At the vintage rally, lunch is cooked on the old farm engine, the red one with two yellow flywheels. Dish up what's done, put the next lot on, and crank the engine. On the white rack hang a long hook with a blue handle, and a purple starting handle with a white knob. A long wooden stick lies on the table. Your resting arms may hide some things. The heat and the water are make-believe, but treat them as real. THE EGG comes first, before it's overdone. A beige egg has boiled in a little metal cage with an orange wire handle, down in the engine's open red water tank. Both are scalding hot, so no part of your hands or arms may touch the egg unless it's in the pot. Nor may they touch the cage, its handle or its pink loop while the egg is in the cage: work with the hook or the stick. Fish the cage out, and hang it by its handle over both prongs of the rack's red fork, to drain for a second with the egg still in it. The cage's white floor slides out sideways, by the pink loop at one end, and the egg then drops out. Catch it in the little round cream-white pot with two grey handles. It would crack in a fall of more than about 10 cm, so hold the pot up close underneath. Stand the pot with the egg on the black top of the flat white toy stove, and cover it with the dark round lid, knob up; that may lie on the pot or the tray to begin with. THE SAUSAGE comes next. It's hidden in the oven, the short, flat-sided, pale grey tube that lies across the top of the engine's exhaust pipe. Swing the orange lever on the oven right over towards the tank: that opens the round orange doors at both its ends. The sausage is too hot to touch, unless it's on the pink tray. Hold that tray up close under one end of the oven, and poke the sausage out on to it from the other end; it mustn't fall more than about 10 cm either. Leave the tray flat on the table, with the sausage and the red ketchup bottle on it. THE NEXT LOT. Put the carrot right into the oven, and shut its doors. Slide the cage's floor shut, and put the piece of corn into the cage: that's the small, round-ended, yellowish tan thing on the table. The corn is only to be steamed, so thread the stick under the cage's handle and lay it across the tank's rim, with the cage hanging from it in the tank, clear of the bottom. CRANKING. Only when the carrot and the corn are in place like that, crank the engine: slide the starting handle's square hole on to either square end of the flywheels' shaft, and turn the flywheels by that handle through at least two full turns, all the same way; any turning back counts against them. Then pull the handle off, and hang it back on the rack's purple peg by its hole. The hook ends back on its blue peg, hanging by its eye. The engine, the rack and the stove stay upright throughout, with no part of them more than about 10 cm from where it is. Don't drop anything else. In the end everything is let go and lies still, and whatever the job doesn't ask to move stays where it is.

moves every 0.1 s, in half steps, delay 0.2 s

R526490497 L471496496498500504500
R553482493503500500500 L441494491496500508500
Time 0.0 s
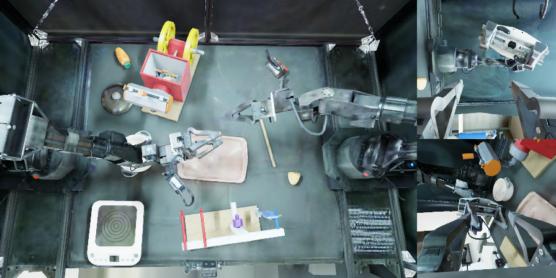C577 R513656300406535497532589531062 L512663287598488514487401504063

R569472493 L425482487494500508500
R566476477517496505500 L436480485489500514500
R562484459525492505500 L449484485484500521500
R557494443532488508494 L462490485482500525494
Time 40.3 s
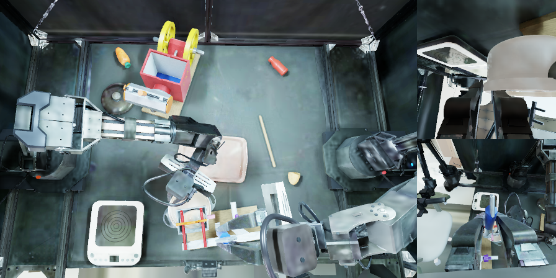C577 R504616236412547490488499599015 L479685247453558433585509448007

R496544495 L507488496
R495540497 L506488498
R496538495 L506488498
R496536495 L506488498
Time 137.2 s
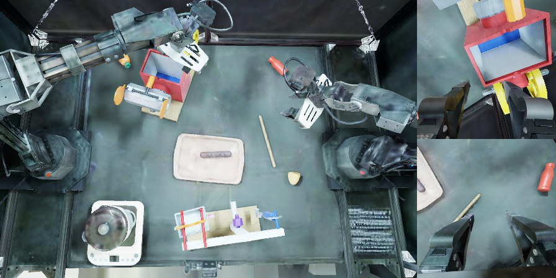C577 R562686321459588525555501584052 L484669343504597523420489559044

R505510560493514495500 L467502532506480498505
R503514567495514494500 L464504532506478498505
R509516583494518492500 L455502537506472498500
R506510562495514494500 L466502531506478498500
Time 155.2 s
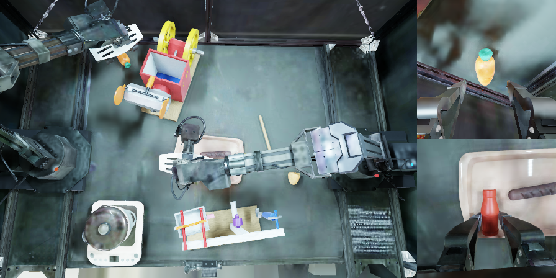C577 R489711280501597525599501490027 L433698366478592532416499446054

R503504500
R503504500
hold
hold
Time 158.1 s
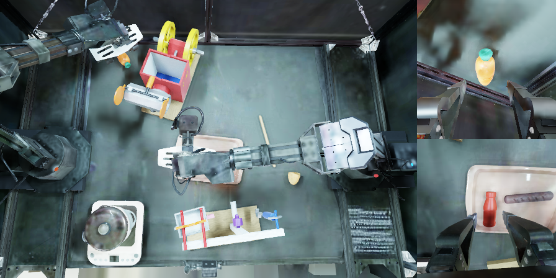C577 R490700284498597526600502500041 L433698366478592532416499446054

R500452572509464521505
R501452571509464524500
R504454571509464524500
R504454569509464524500
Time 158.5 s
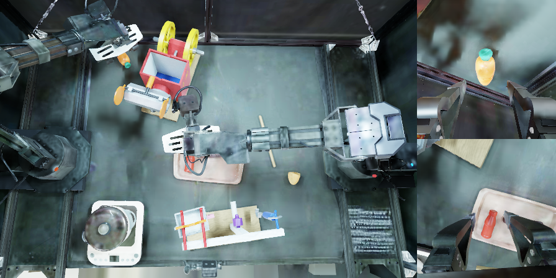C577 R489694296482594527597512523047 L433698366478592532416499446054

R506456567507466525505
R508456563506466523505
R510454559506466523505
R512456560505466525500
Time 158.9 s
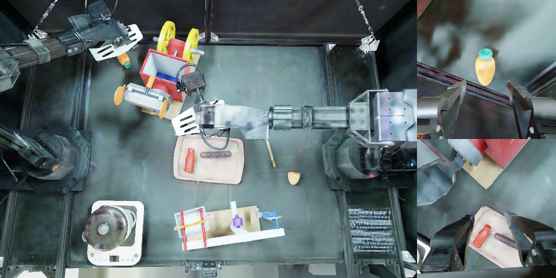C577 R489687309463589525586523545051 L433698366478592532416499446054

R513454557506466526500
R515452560506468526500
R514454561507470525506
R514452561509470526506
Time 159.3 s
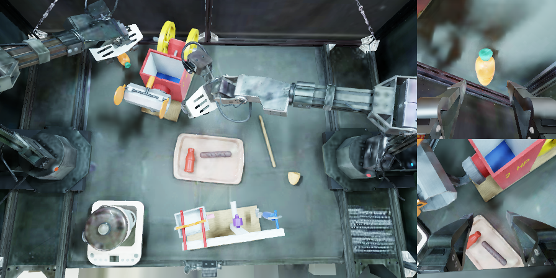C577 R491680320446582518569530566054 L433698366478592532416499446054

R514454561509472526506
R513452564507474528500
R511454561507474528500
R511456561507474528500
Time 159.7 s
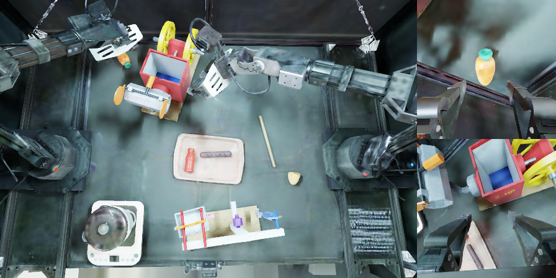C577 R493672331432573511548532582061 L433698366478592532416499446054

R507456556507474528500
R503456554506474529500
R499476534501484520500
R502480534500486518500
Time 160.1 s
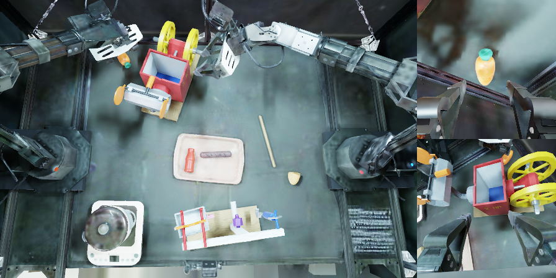C577 R495665342421561502526531592062 L433698366478592532416499446054

R501482530502484519500
R502482532502484519500
R503490526499492511500
R501490517500494510500
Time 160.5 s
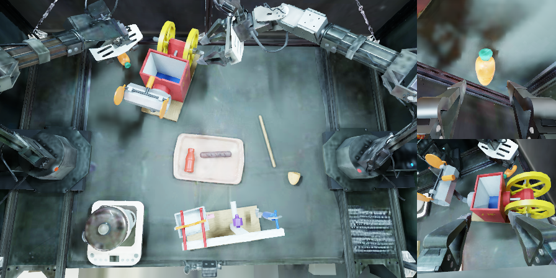C577 R496661348415552494512529595062 L433698366478592532416499446054

R500492513500492510500
R501490514500492510500
R502490519500494510500
R501494517500494510500
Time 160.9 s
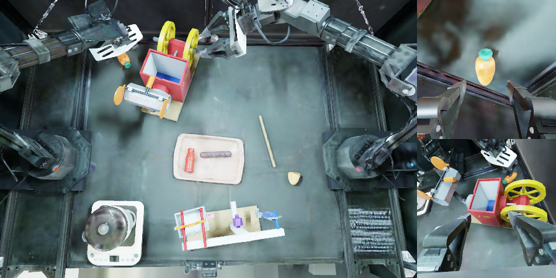C577 R497659351412547491504527596062 L433698366478592532416499446054

R503490516500494510500
R501492514499494508500
R500494513498498507500
R497496505
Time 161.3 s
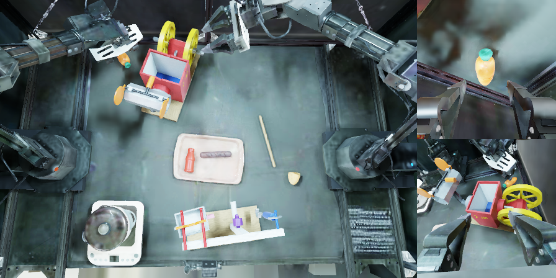C577 R498658354411544487499525597062 L433698366478592532416499446054

R497498503
hold
hold
R497502503
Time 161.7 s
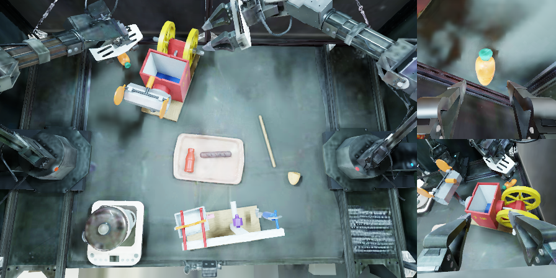C577 R499657355410542487497525597062 L433698366478592532416499446054

hold
R498496501
hold
hold
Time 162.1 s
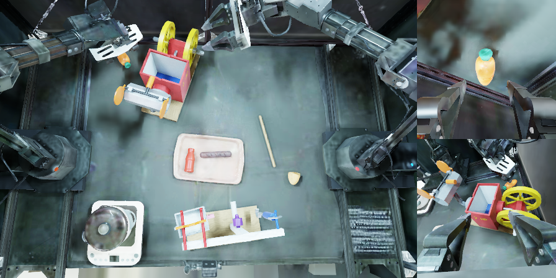C577 R498657355410541487497526597062 L433698366478592532416499446054

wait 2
L500524500
L499544498
L497554497500502500500
L495540494
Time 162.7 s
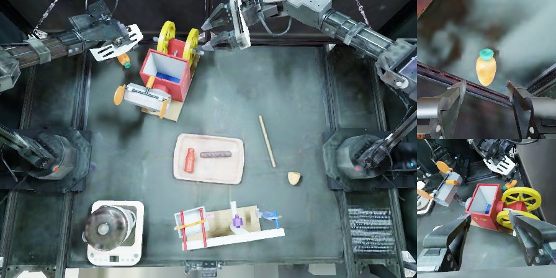C577 R498657355410541487497526597062 L433700367478592533416500446054

L495534494
L493534495
L493534495498502501500
L493532495
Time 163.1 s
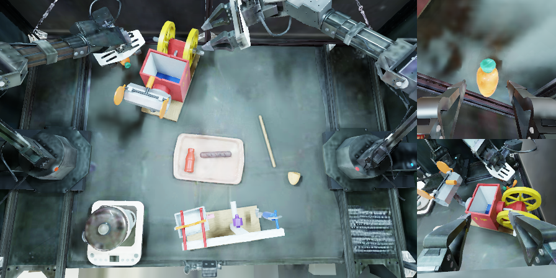C577 R498657355410541487497526597062 L433706367479592533416500446054

L493524495
L493522495
L492524494
L492526494
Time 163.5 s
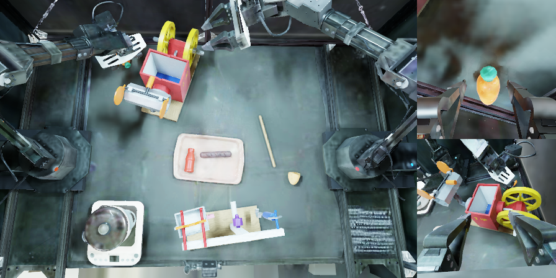C577 R498657355410541487497526597062 L433709367480592534415501447054

L493524495497502503500
L492518494
L493512495
L492510494
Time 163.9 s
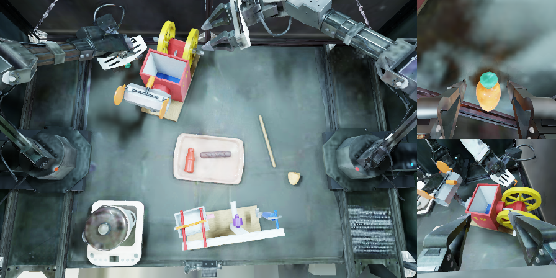C577 R498657355410541487497526597062 L434712367480592534415501448054

L491508495
L491508495
L491508495
L492508494
L497502497
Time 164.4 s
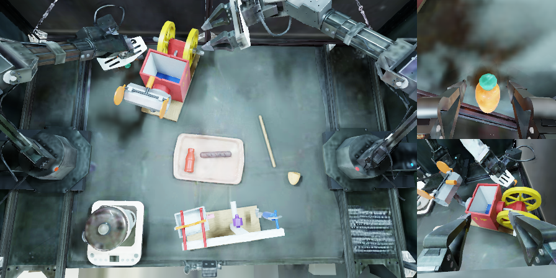C577 R498657355410541487497526597062 L433713366480592533415500448054

hold
hold
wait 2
L500500500500498500460
L500500500500500500460
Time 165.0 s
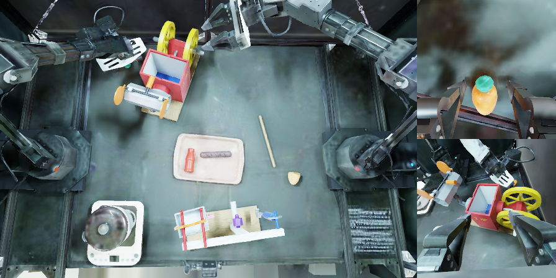C577 R498657355410541487497526597062 L432713366479592533415499448054

L501500502500500500460
L501500502500500500475
L500502500500500500476
L500500500500500500476
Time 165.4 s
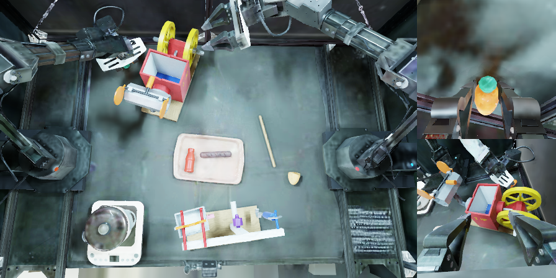C577 R498657355410541487497526597062 L432713366479592533415499448025

L500500500500500500476
L501470502
L503440500
L502422499503510497490
L503414500505518493490
L500430497503526495490
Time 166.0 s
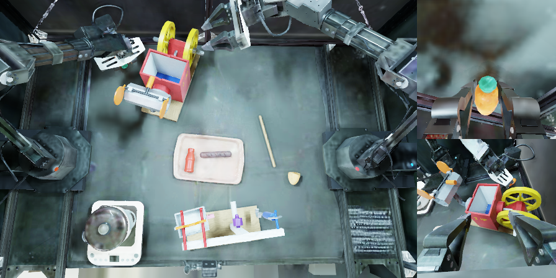C577 R498657355410541487497526597062 L431710365478592531414496449025

L494448489502528496490
L493460485501534494490
L493464482502538493490
L495466481502540493490
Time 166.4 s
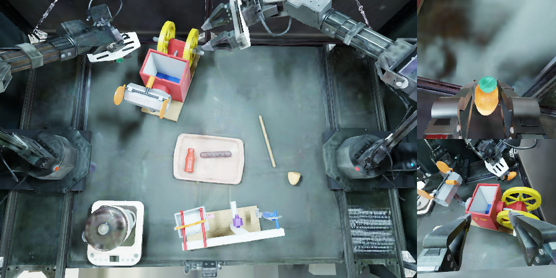C577 R498657355410541487497526597062 L431700364485593534406498465025

L496468480503542495490
L499472477503542495490
L501472476503542495490
L504470476503542495490
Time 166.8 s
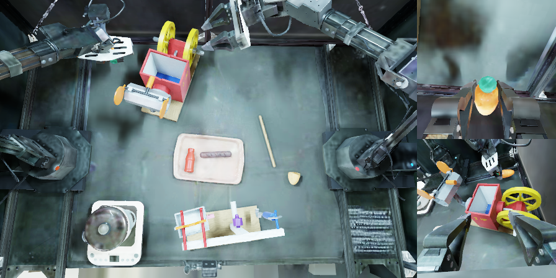C577 R498657355410541487497526597062 L429695360496593536400499491025

L505474475503542495490
L507474477503542495490
L505474475503540495490
L505476475502540496490
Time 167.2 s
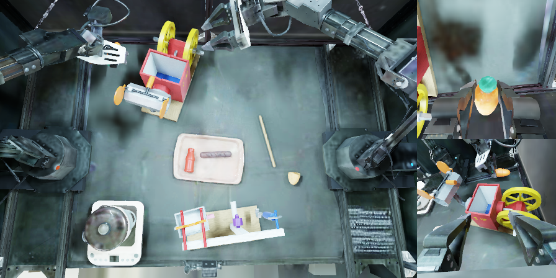C577 R498657355410541487497526597062 L429692355507593536402500519025

L505476475502540496490
L504478473502540496490
L503478475501540494490
L504476473501542494490
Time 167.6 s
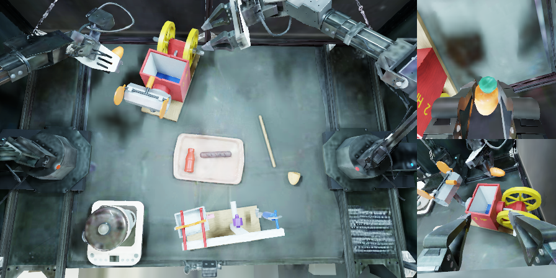C577 R498657355410541487497526597062 L430688351517593532411500546024

L504476476501540494490
L503476475501540494490
L503478475501540494490
L501478473502540496490
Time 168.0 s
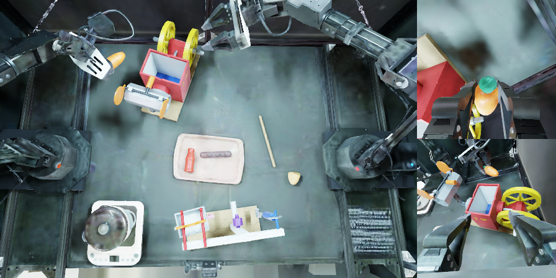C577 R498657355410541487497526597062 L430685346526593526428501569024

L503478475501540494490
L503478472501542494490
L503478475502540493490
L504476476502540493490
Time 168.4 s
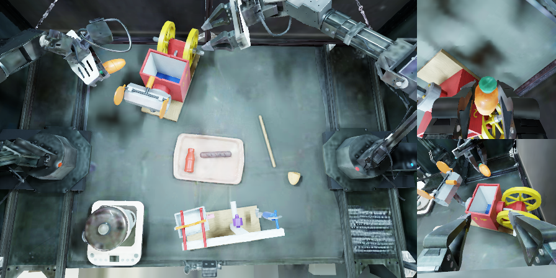C577 R498657355410541487497526597062 L429682342534593518449502586024

L505476475502542493490
L508474475503542495490
L511470478503540495490
L512468480502542493490
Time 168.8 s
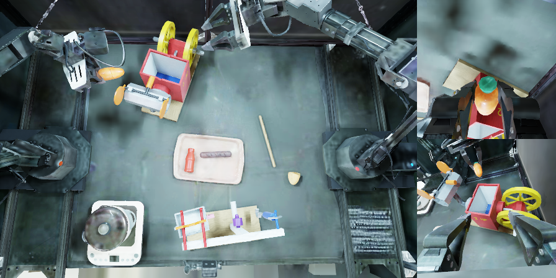C577 R498657355410541487497526597062 L428680336538592507475503597024

L512470480504542492490
L512472483502538493490
L514474486502532493490
L514474489502528493490
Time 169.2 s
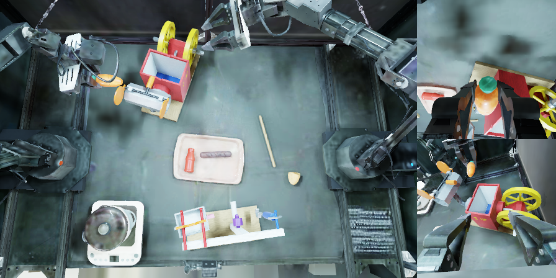C577 R498657355410541487497526597062 L428677331540591497502503600024

L513482494502516493490
L512484496502514493490
L513482494502518493490
L514478491502522493490
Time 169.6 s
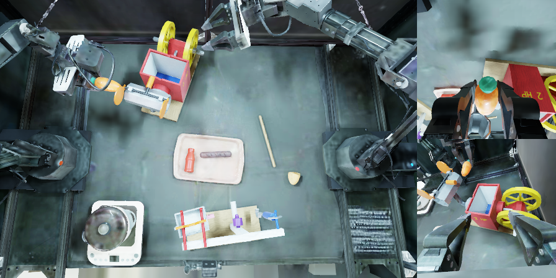C577 R498657355410541487497526597062 L429675328541591490518502598024

L514478491502522493490
L512482496501514494490
L511486501502506496490
L512488506
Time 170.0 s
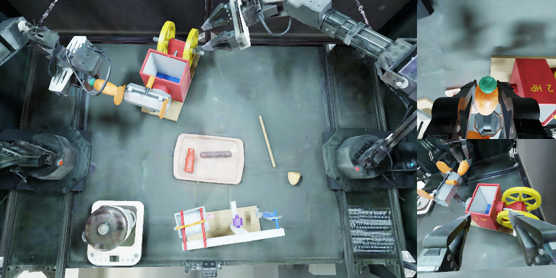C577 R498657355410541487497526597062 L429674326541590486530502595024

L512490506
L512490506
L512490506
L511492504
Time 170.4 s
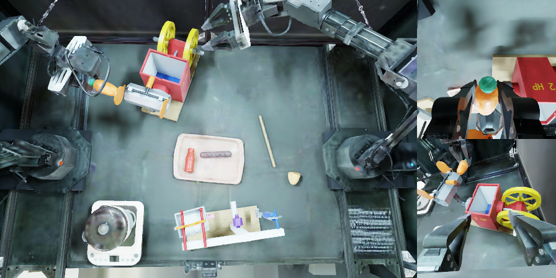C577 R498657355410541487497526597062 L429673326541590485531502595024

L507496502
L504498502
hold
hold
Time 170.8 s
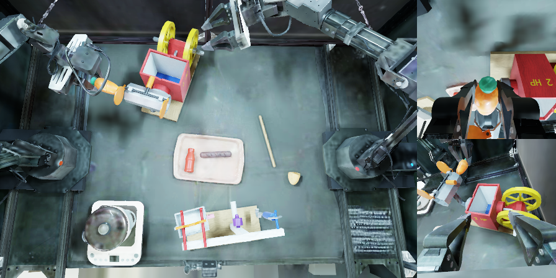C577 R498657355410541487497526597062 L431672326542590486531500595024

hold
L508502494499498498490
L518500490499498496490
L525502487
L531504485
L533504483
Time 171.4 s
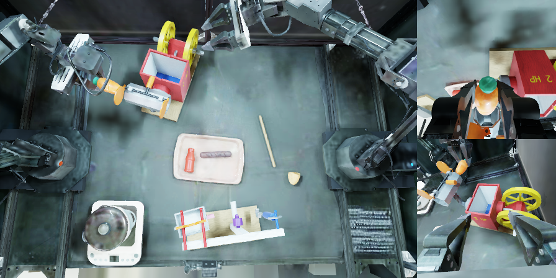C577 R498657355410541487497526597062 L433671326543589486531500595024

L533504483
L533504486
L531504488
L522502492
